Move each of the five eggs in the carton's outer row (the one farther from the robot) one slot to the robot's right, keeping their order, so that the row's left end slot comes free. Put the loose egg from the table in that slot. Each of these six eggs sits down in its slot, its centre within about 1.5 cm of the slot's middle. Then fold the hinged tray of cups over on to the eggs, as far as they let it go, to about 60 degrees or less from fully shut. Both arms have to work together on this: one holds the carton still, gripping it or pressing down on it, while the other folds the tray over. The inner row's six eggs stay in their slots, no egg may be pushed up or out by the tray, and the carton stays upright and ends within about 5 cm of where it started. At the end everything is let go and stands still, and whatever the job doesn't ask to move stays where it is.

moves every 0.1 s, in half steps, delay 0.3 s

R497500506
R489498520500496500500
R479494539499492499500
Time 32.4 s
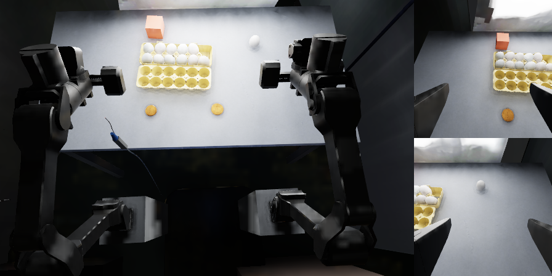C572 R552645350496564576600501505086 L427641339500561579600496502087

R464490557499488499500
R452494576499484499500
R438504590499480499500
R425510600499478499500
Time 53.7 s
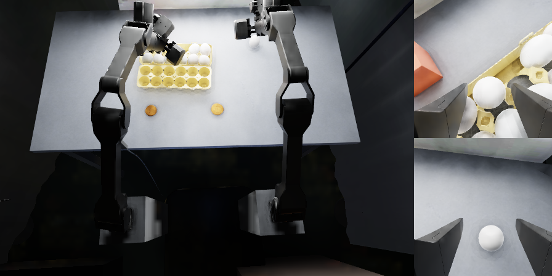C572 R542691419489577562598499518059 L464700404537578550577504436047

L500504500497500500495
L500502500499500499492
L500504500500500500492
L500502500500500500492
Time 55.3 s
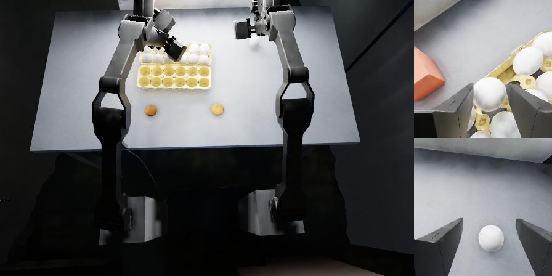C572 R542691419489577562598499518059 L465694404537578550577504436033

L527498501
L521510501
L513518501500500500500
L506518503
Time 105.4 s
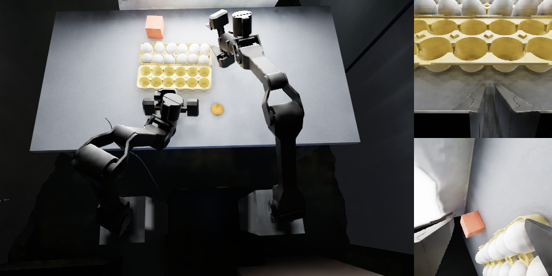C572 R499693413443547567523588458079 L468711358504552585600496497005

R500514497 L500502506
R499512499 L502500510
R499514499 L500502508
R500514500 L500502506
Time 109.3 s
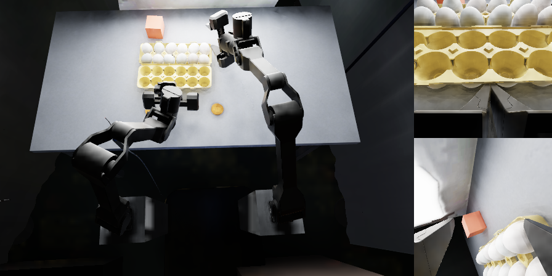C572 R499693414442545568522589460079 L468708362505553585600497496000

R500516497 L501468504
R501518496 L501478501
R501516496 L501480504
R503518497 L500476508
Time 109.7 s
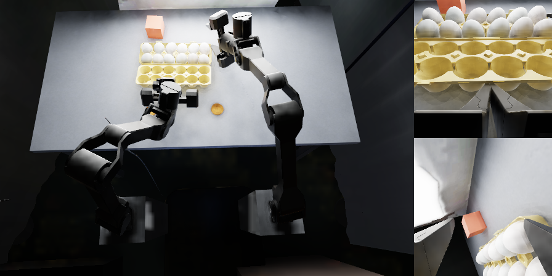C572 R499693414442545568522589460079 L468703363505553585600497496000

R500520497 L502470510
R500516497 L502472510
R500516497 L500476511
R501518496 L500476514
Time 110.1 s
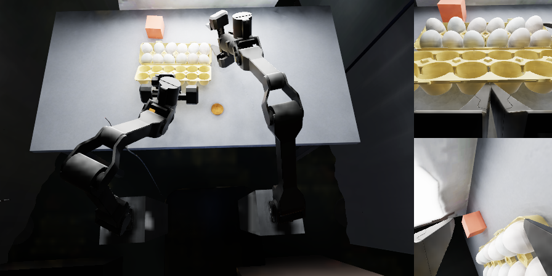C572 R499693414442545568522589460078 L468698364505553585600497496000

R499516496 L500472517
R500518497 L500480511
R501518496 L502480513
R503518497 L500478517
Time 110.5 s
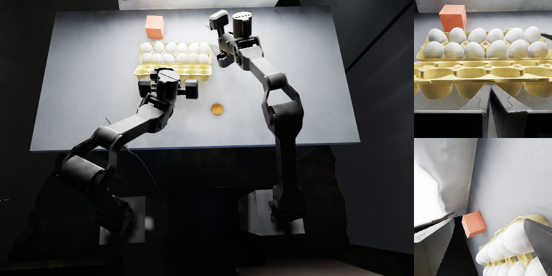C572 R499693414442545568522589460078 L468694366505553585600497496000

R501518496 L500482514
R500518497 L502484516
R500518497 L500482520
R500516497 L500480523
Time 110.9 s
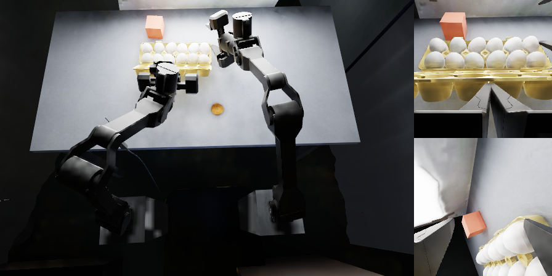C572 R499693414442545568522589460078 L468690369505553585600496496000

R501518496 L500482523
R500516497 L502486524
R500518497 L502486524497500500500
R501518496 L502488524494500500500
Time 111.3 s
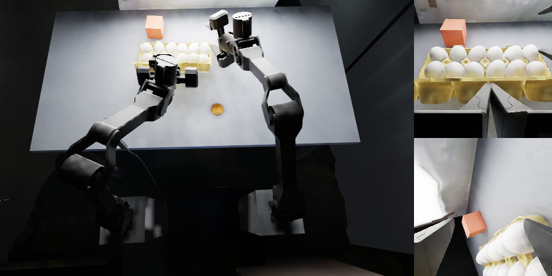C572 R499693414442545568522589460078 L468687373505553585600496496000

R501518496 L502490527494500500500
R501520496 L500492528494500500500
R500518497 L500494528
R500518497 L500494528494500500500
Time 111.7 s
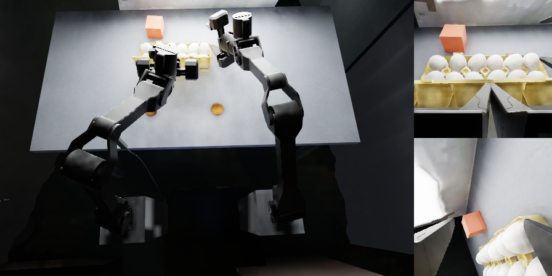C572 R499693414442545568522589460078 L468684378505555584600497496000

R501518496 L500498528
R500516497 L503500528494500500500
R499516496 L502502530494500500500
R500518497 L502504527494500500500
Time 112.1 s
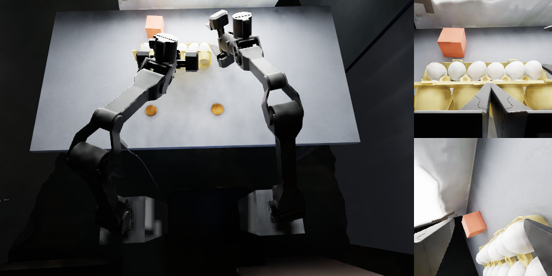C572 R499693414442545568522589460078 L468683384505558582600496497000

R500516497 L499506527494500500500
R501520496 L500508528494500500500
R501518496 L500510528494500500500
R501516496 L502510527494500500500
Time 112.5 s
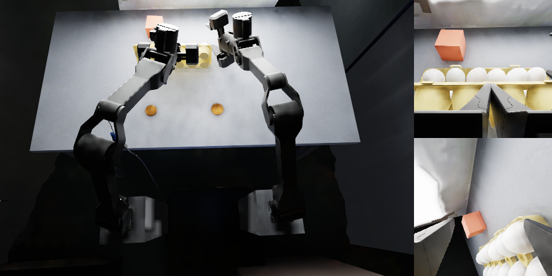C572 R499693414442545568522589460078 L468683389505560580600496497000

R501516496 L503514525494500500500
R500518497 L502516524494500500500
R500518497 L503516523494502500500
R500518497 L500518520
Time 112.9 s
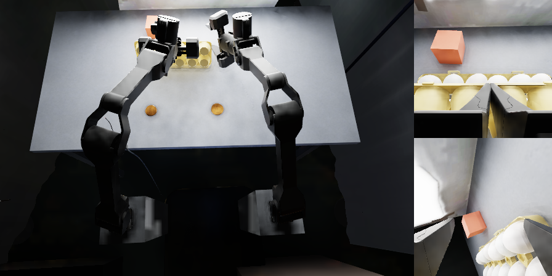C572 R499693414442545568522589460078 L468685395504563577600496498000

R500516497 L500520517
R501518496 L502518513
R500516497 L500518508
R500518497 L501514501
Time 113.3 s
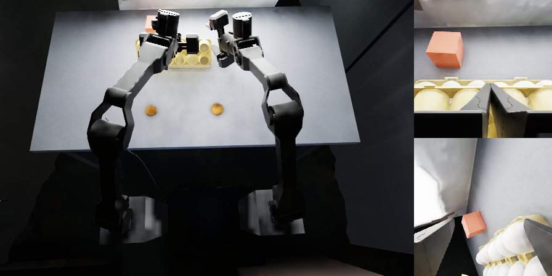C572 R499693414442545568522589460078 L468686399505565576600496498000

R500516497 L504512499
R500516497 L500502497
R500518497 L500486497
R501516496 L500490497
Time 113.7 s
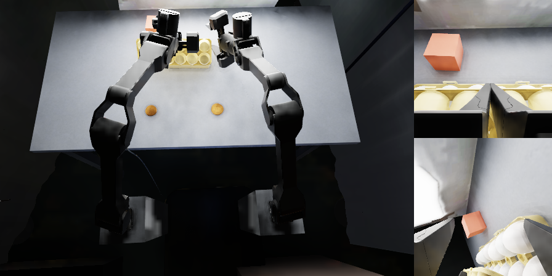C572 R499693414442545568522589460078 L468687401505564577600496498000

R501516496 L500484497
R503520497 L500476494
R500518497 L501470493
R501516496 L501472493
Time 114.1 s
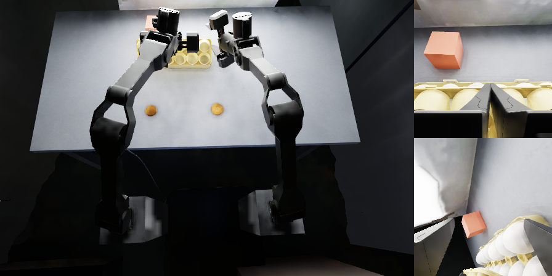C572 R499693414442545568522589460078 L468687401505566575600496497000

R501498496 L500460480500500500540
R501480496 L498446465500502500540
R517462497497506497500 L499436452500502500540
R535446498499512499500 L499440446499502501528
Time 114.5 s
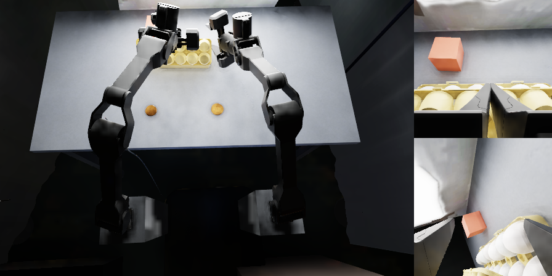C572 R499693414442545568522589460078 L469681399505566575600496497006

R531454500500512500500 L501462465500502500511
R521476501500508500500 L500482483500502500505
R511490500 L498496493
R508492497500504500500 L499496496
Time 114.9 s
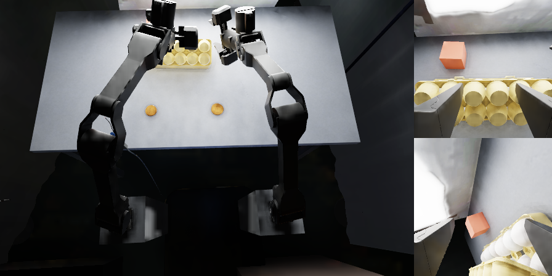C572 R502688413445548568523587457078 L468670391506566575600496496056

R508488500 L500494494
R507492498500504500500 L499494496
R508490500 L501494496
R507492501 L501496496
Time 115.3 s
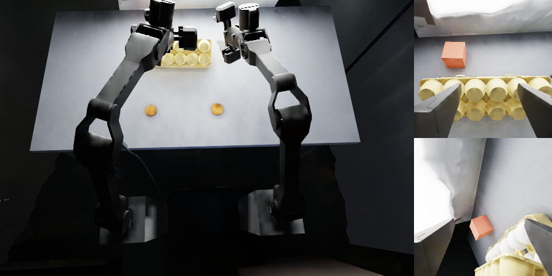C572 R505684413448548571521587455078 L468668389506566575600496495060

R506492500501502501500 L501496496
R506492500 L501496496
R506492500500502500500 L499496496
R506492500500504500500 L500496494
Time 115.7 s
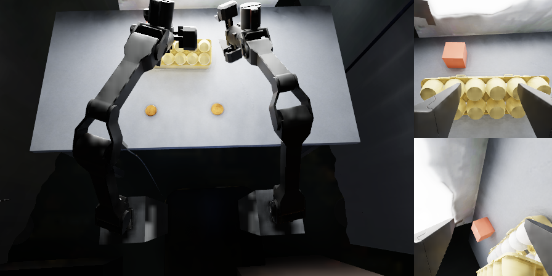C572 R507683413450548572520587455078 L468667388506566575600496495060

R508492500 L501496496
R507494498 L501496496
R506494500500502500500 L501494496
R506492500 L499498496
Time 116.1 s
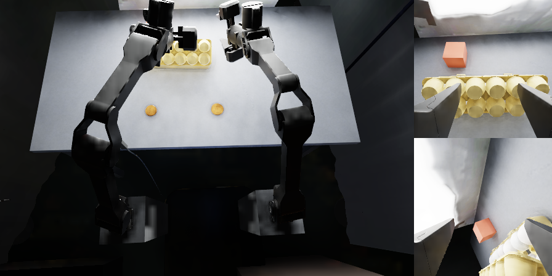C572 R508681413451548573519587455078 L468666387506566575600496495060

R503494500
hold
hold
hold
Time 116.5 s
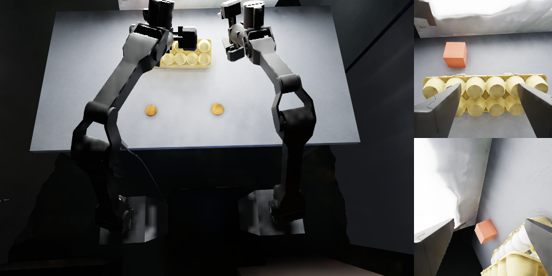C572 R509680413452548573518587455078 L468665387506566575600496495060

hold
hold
hold
hold
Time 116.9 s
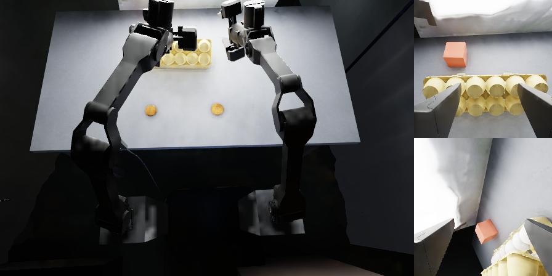C572 R509680413452548573518587455078 L468665387506566575600496495060

hold
hold
hold
hold
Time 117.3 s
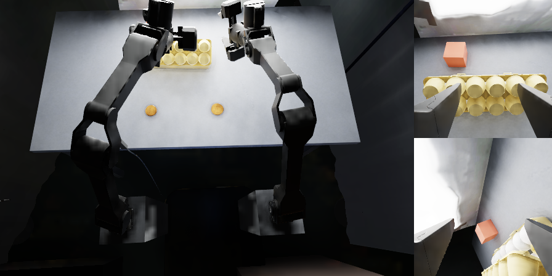C572 R509680413452548573518587455078 L468665387506566575600496495060

hold
hold
hold
hold
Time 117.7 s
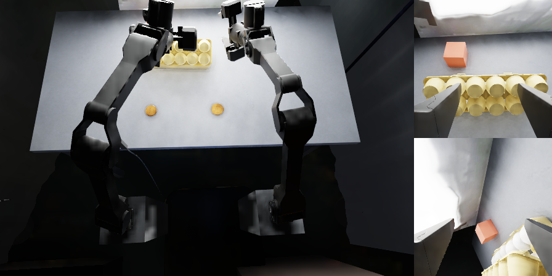C572 R509680413452548573518587455078 L468665387506566575600496495060

done
